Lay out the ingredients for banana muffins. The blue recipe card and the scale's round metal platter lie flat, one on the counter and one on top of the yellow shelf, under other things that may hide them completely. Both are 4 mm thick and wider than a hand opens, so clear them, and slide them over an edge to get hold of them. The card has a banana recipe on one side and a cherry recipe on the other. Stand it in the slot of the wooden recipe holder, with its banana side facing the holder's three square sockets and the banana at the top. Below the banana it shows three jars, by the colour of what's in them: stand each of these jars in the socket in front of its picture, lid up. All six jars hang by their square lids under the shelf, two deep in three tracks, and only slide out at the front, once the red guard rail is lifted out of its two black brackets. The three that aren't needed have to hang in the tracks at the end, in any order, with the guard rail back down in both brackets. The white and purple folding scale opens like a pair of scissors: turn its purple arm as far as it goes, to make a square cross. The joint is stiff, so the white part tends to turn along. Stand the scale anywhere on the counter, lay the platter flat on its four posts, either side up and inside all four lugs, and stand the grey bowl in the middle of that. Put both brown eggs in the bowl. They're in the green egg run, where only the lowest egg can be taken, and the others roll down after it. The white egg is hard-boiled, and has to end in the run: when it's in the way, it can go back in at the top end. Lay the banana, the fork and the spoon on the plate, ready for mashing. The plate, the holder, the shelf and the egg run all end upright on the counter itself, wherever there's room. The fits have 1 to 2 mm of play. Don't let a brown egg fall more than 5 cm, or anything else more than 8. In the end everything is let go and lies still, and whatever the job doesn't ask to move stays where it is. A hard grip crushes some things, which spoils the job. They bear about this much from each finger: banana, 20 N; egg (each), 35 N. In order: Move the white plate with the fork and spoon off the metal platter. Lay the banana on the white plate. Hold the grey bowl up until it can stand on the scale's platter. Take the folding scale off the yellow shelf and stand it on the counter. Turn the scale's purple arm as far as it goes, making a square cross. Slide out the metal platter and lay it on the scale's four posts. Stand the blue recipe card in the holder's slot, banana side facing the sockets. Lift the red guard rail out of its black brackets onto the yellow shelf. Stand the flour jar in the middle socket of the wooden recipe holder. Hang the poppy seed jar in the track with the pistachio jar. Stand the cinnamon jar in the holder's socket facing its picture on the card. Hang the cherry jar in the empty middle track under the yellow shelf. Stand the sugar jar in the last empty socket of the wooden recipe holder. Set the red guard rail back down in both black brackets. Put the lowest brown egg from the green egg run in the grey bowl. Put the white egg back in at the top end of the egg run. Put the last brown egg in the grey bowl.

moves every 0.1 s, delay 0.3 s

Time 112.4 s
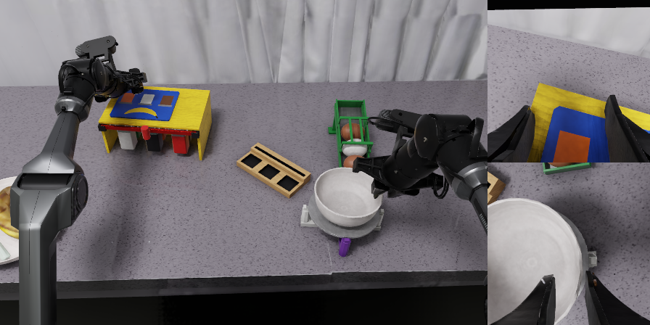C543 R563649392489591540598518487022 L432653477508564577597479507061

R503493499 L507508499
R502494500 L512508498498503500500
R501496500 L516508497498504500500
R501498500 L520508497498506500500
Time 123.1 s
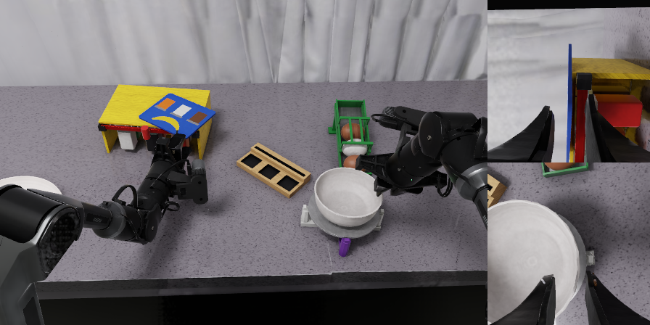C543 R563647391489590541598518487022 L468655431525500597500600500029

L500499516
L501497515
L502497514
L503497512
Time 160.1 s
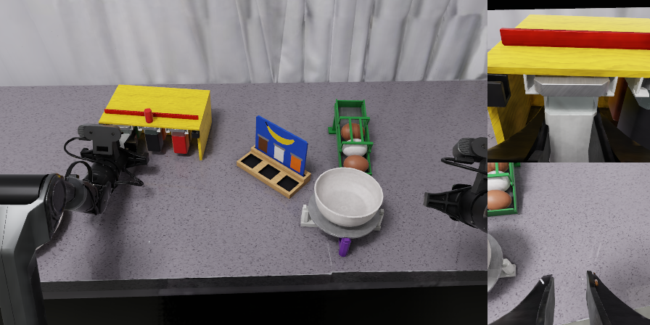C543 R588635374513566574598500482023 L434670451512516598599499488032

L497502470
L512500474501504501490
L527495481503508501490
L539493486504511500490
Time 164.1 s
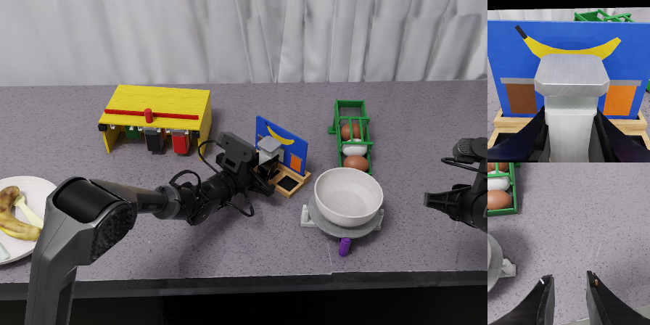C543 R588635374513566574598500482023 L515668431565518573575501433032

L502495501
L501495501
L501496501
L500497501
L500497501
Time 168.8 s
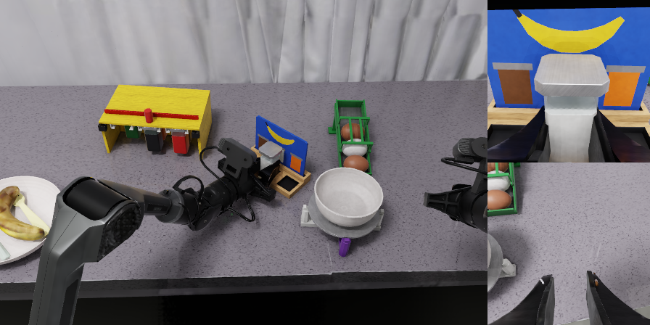C543 R588635374513566574598500482023 L516672432566517573574500433037

L494499495
L488499491
L476500485500498499500
L467500482500496499500
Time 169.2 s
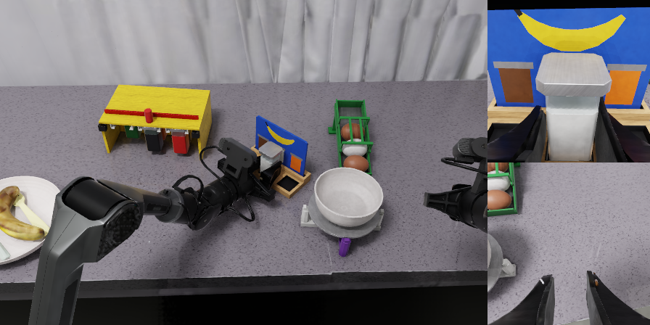C543 R588635374513566574598500482023 L515672431566518573574500433043

L469499485501496499500
L465498495500493499500
L461499503500490499500
L455500507500488499500
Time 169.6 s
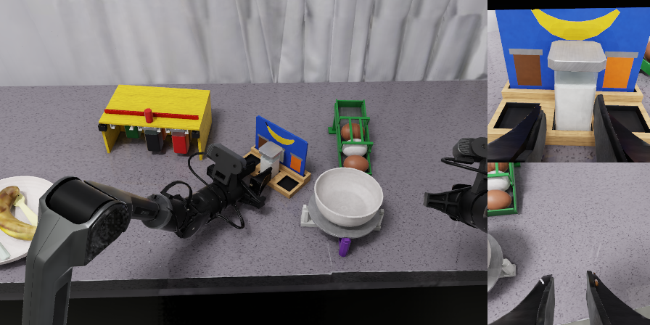C543 R588635374513566574598500482023 L508671426565519574575500434043

L467502506500491499500
L467503506500491499500
L463503507499489500500
L457504506499488500500
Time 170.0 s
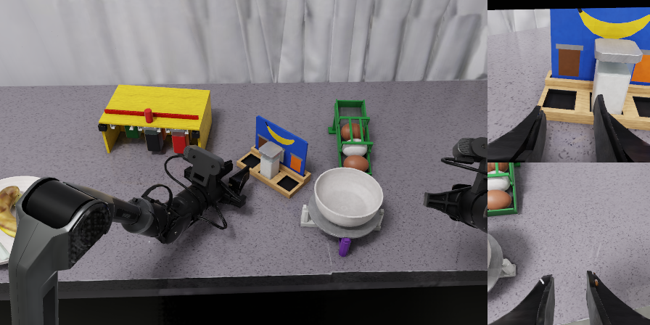C543 R588635374513566574598500482023 L496669426557518580582499442043

L467504506499491500500
L467505505500491501500
L464505506500490501500
L457505506500488501500
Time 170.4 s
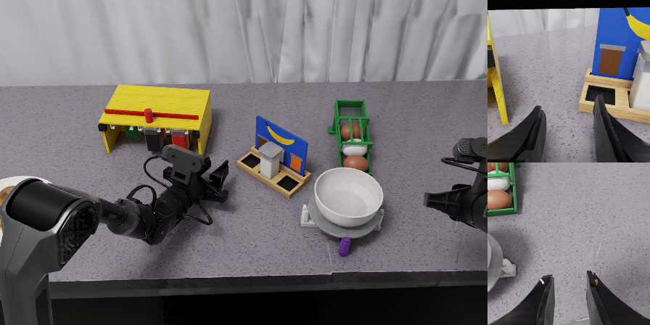C543 R588635374513566574598500482023 L483668428546518587589498454043

L468506505499491500500
L467506504499491501500
L464506505499490501500
L457507505499489501500
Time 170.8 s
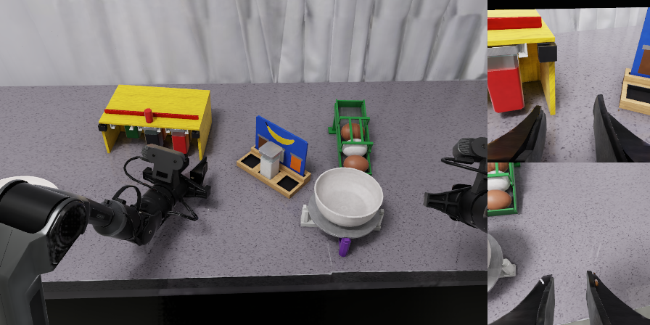C543 R588635374513566574598500482023 L471668430535518592593499464043

L468508504499492501500
L470507508500492501500
L471507511501492501500
L471506513501491501500
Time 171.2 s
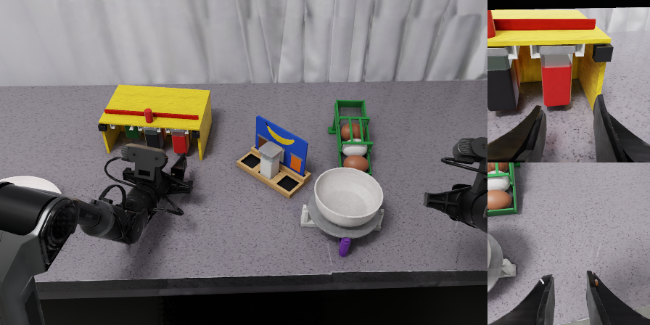C543 R588635374513566574598500482023 L461668431526518595596499474043

L473507514500492501500
L482508511500495501500
L490509513500497501500
L496510514
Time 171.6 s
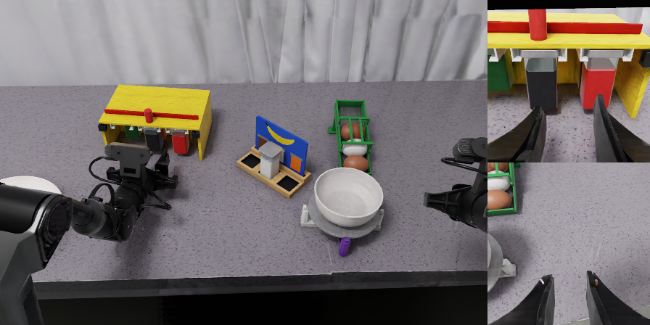C543 R588635374513566574598500482023 L451667434516517597599499484043

L498509515501499501500
L498509514
L498509513
L498508512500499500500
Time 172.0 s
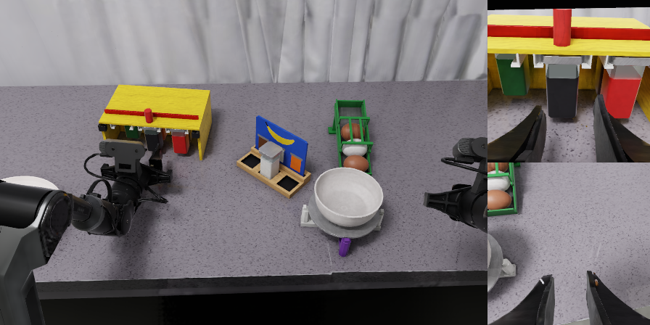C543 R588635374513566574598500482023 L449667438513516598599499487043

L499508512
L499509511
L499509507
L499510505
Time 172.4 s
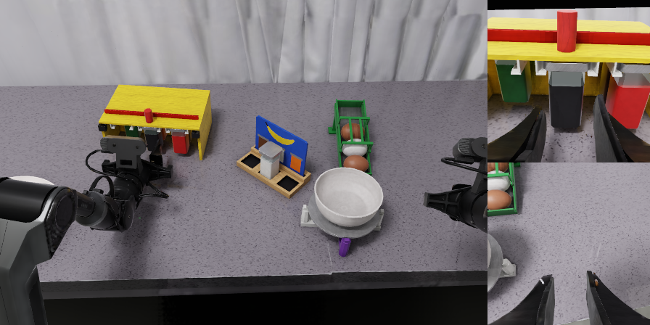C543 R588635374513566574598500482023 L448667441512515598599499488043

L499510503
L500510503
L500510503
L500510503
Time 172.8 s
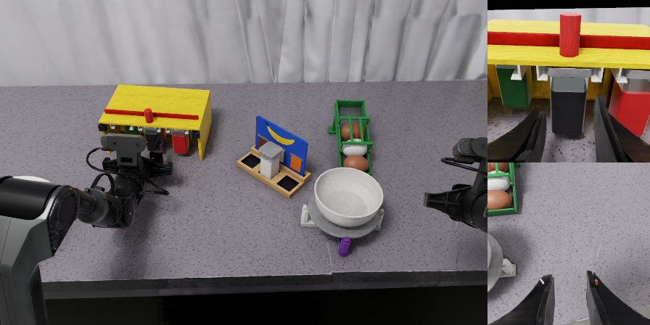C543 R588635374513566574598500482023 L448667442511514598599499489043

L500508502
L500504501
hold
hold
hold
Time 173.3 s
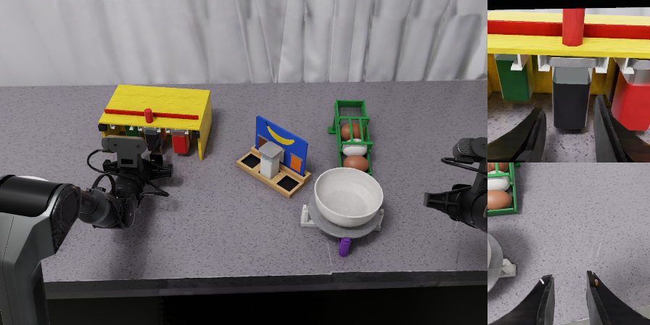C543 R588635374513566574598500482023 L448669443511516598599499489043

hold
hold
hold
L501500504
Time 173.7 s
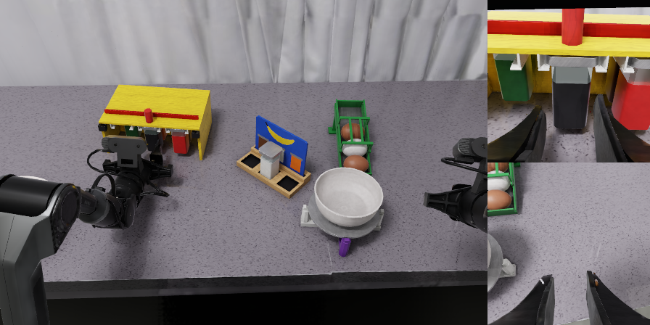C543 R588635374513566574598500482023 L448669443511516598599500488043

L502500508501501500500
L502500511
L502500513
L502499513
L501499511
L501499508
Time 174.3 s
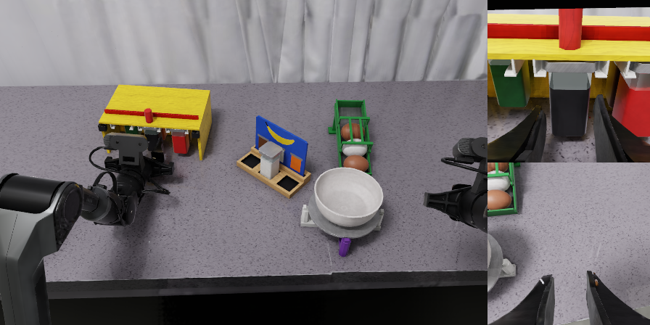C543 R588635374513566574598500482023 L449669446513515598599501487042

L501499507
L501499507
L501498508
L501498508
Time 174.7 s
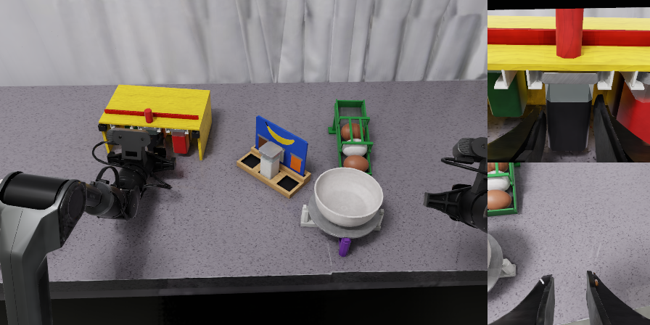C543 R588635374513566574598500482023 L449669450513515598599500487042

L500498506
L500498503
L500498501
L500497500
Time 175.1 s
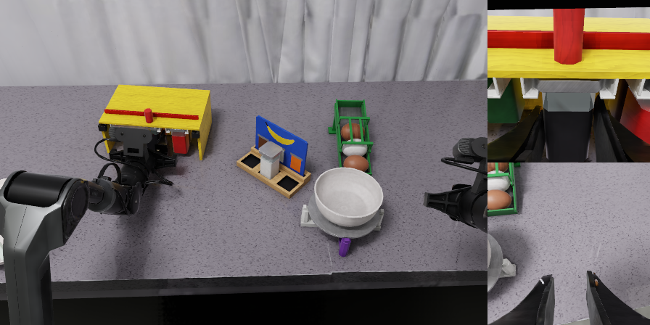C543 R588635374513566574598500482023 L449670452513515598599500487042

L500497500
L500496500
L500497499
L500497499
L500497500
L500497500
L500497499
L500497500
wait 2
